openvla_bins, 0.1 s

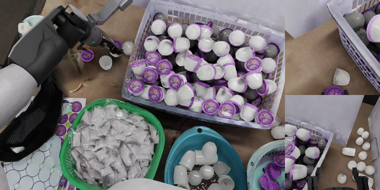R 455 -28 729, 0 -59 81, 100 -4 -2, 70. L -93 -165 948, 32 2 95, 66 71 -24, 44. Camera 900, 0 -33 -94

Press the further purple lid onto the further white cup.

128 128 128 128 128 128 255 128 129 130 128 128 128 138
